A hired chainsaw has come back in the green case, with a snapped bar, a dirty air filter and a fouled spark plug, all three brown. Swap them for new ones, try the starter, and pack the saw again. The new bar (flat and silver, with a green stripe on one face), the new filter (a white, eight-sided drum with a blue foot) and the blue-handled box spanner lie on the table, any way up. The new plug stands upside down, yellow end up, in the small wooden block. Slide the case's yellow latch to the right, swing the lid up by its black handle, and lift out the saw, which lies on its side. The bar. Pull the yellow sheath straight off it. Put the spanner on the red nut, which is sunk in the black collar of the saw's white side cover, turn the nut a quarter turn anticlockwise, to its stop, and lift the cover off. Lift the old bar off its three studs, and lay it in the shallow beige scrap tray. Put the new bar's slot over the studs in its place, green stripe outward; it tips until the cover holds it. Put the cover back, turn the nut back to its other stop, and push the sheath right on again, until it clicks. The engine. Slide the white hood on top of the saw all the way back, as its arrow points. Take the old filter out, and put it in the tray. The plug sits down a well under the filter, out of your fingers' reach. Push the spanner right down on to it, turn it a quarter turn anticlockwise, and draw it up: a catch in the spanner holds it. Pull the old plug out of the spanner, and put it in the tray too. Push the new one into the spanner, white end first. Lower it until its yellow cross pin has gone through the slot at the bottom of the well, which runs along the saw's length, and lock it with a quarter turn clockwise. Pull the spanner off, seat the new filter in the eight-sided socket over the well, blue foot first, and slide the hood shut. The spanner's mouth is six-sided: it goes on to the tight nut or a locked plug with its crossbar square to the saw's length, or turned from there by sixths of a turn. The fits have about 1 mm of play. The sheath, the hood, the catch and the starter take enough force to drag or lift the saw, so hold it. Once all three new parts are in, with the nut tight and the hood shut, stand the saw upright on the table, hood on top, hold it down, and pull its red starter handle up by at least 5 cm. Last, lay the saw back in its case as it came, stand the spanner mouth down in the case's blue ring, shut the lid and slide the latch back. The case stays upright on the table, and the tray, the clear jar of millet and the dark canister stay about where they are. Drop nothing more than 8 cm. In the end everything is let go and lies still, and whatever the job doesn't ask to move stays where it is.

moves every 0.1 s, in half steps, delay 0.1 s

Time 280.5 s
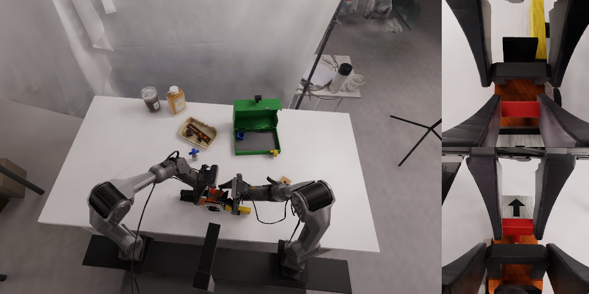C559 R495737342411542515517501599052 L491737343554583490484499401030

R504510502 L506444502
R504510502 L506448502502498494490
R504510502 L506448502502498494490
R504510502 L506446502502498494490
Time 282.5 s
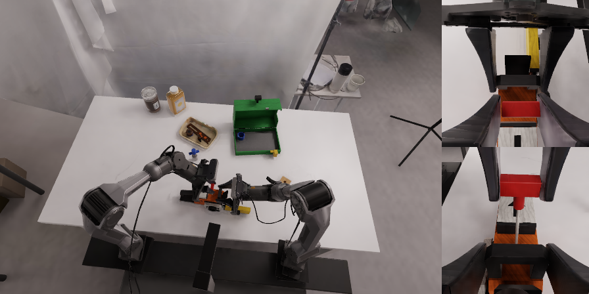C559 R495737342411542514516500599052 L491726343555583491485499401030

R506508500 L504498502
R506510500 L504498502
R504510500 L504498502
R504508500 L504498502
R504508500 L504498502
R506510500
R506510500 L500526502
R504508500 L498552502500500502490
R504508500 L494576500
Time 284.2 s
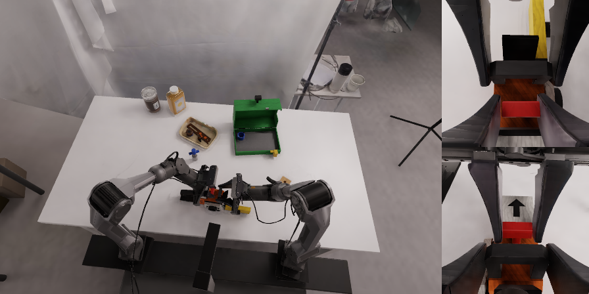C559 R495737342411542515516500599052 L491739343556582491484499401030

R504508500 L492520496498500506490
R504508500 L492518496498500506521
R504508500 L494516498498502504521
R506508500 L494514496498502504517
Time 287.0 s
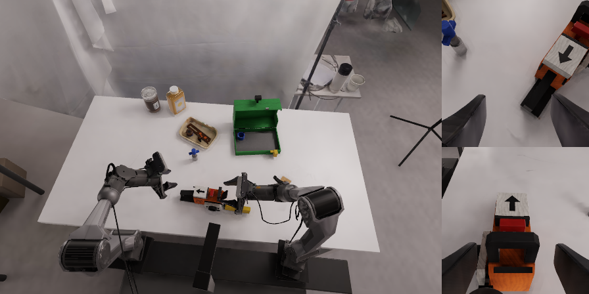C559 R500733342412545518519498598070 L450723352557575533549502413054

R497466488493534480500 L468486494503472490500
R495482490487542481463 L484488497502484492500
R498488496483548483463 L496492498502492492500
R498494498479550487477 L502492500500496494500
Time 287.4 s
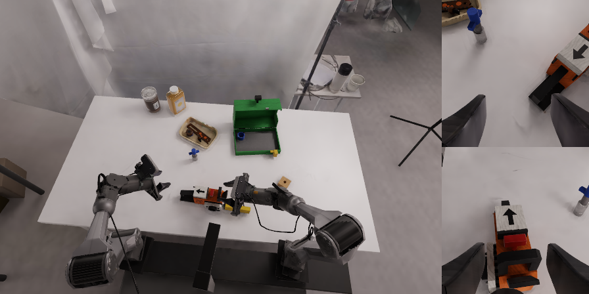C559 R499725339422553533538498593037 L444722351554572543561501421054

R500496500477550489495 L504492500
R498494504477548491500 L502492500
R496490506480548495500 L502492500
R494490506482548495500 L502494500
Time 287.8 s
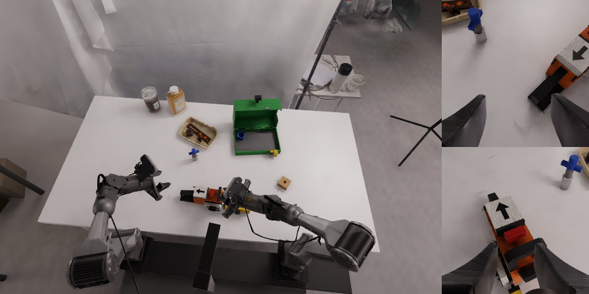C559 R499725338434562542558506581033 L444722351555572543561501421054

R494492504484548495500 L502494502
R496496504482550493500
R496502504482550493500
R498508502483550491500
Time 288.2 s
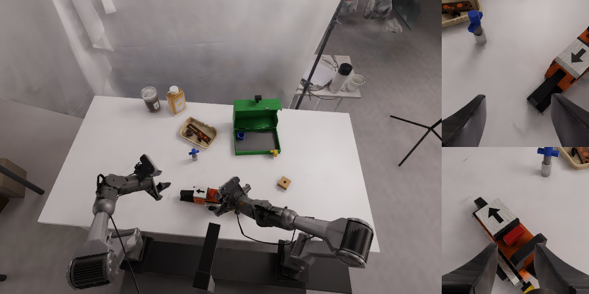C559 R497724337447567551577513563033 L444722351555571543562500421054

R498512502483550491500
R498512502487550489500
R498512502489550487500
R500514500491550486500
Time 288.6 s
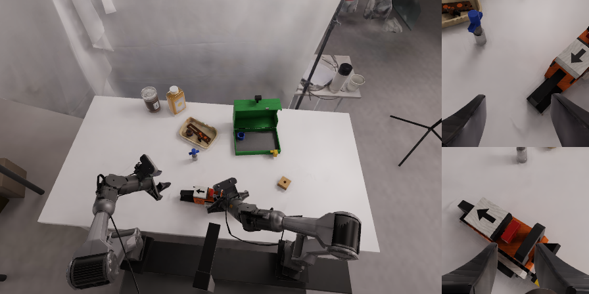C559 R496725336463574556591515540033 L444722351555571543562500421054

R504516502493552486500
R504518500495552484500
R504518500497550484500
R504512500499534488500
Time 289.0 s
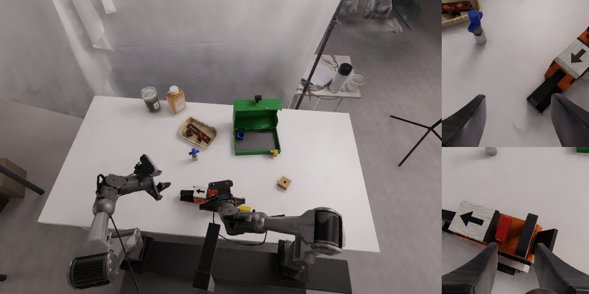C559 R496728336484579560599510513033 L444722351555571543562500421054

R504510500501530488500
R502512500501532488500
R502512500501530488500
R504510500501526488500
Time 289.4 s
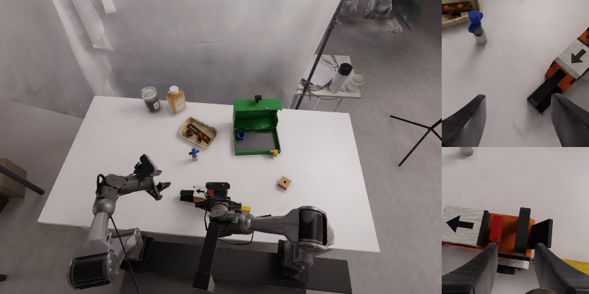C559 R495730336498580560600506495033 L444721351555571543562500421054

R504508500503522490500
R504506500504514492500
R504502502504508494500
R502500502504504494500
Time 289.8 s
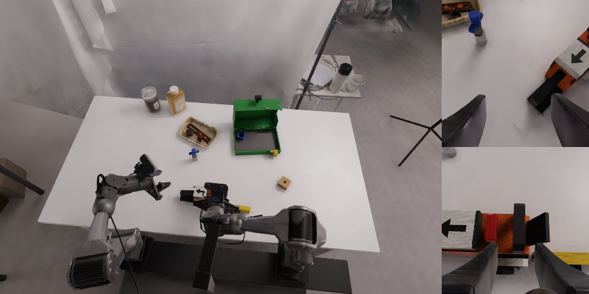C559 R496732335507580560599503485033 L444721351555571543562500421054

R502498502504502494500
R502500502504502494500
R502500502502502494500
hold
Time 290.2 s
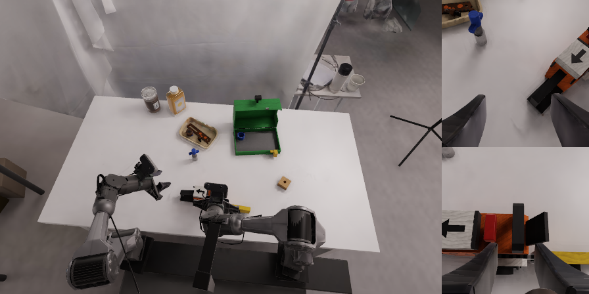C559 R496732335508579560599502484033 L444721351555571543562500421054

hold
hold
hold
hold
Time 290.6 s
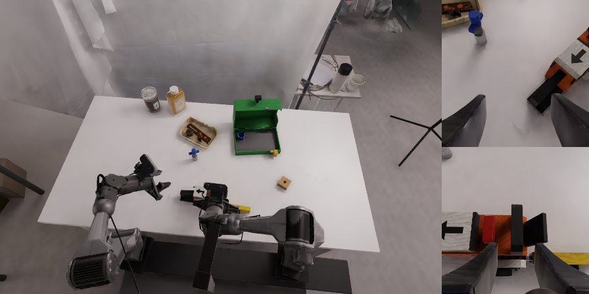C559 R496732335510579560599501483033 L444721351555571543562500421054

R503514514
R506530528
R506540534
R508544538
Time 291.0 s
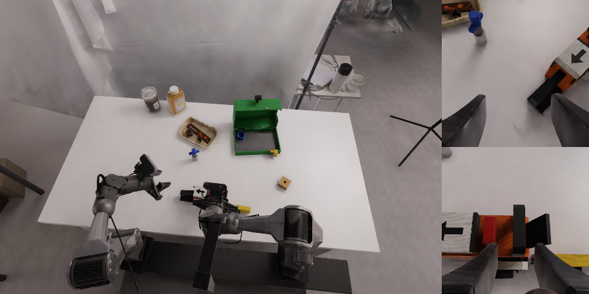C559 R495734337509579560599501484033 L444721351555571543562500421054

R507530526
R507516516
R506508508
R506506506
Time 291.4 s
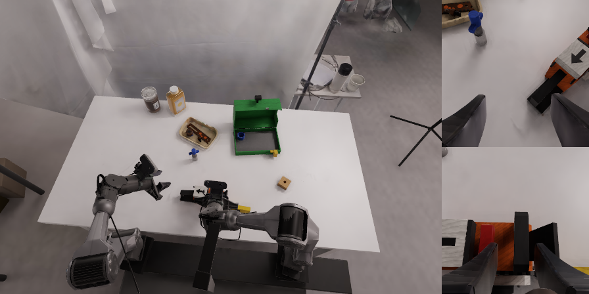C559 R496738340509579560599500484033 L444721351555571543562500421054

R506506506
R506506506
R506504506502500500495
R504502504502500500495
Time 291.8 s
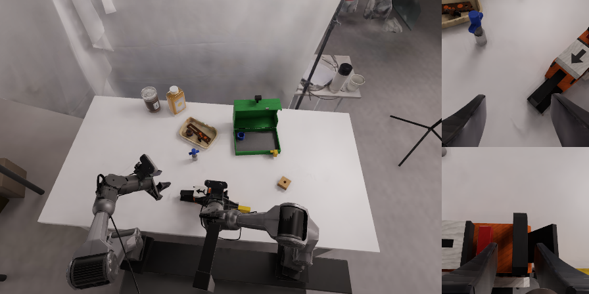C559 R496738341509579560599500484031 L444721351555571543562500421054

R500500502500500500492
R500500500500500500492
R500500500500500500492
R500500500500500500492
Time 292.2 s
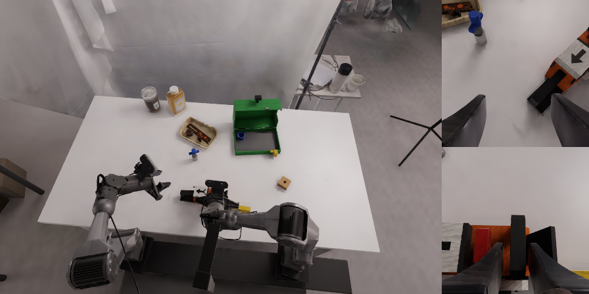C559 R497738341509579561599501484021 L444721351555571543562500421054

R500500500500500500492
R500500498500500500493
R500500500500500500495
R500500500500500500495
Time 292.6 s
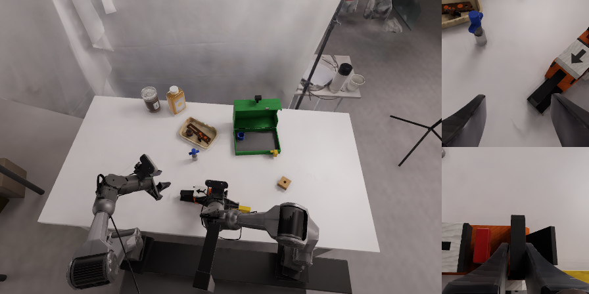C559 R497738341509579561599501484012 L444721351555571543562500421054

R500500500500500500495
R500500500500500500495
R500494500500500500506
R500488500
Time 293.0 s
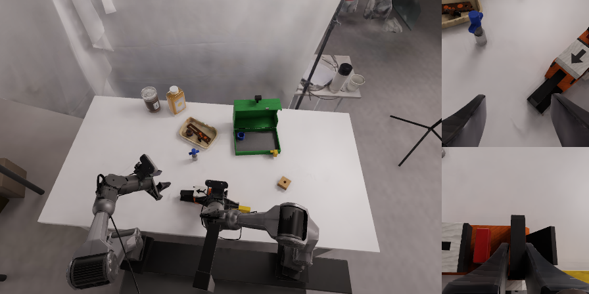C559 R497738341509579561599501484012 L444721351555571543562500421054

R500486508490500503500
R503484516480500503500
R503482526468498506500
R504482532460498508500
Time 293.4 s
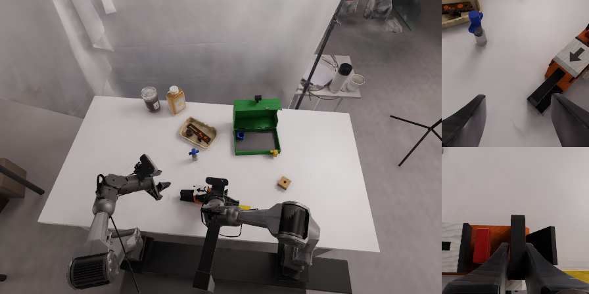C559 R497738343509583555599500484012 L444721351555571543562500421054

R504484536458498508500
R504484538456498508500
R504490538458498508500
R502494536458498508500
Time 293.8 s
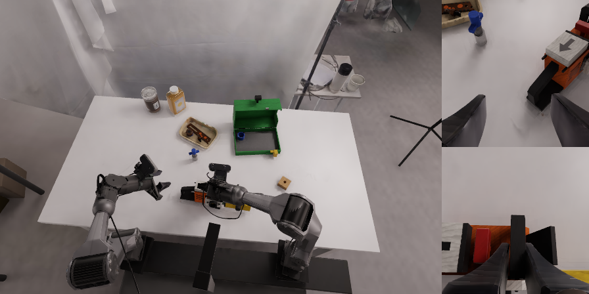C559 R498737348505594534599500483012 L444721351555571543562500421054

R504502542470498508500
R505508550482498505500
R505516556494500502500
R507522564
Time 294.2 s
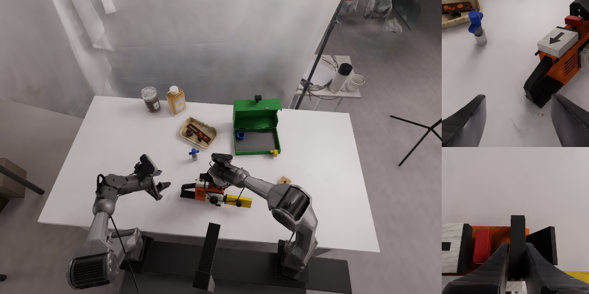C559 R499738354502598518599501484012 L444721351555571543562500421054

R508530566
R508536566
R507544560
R505546552
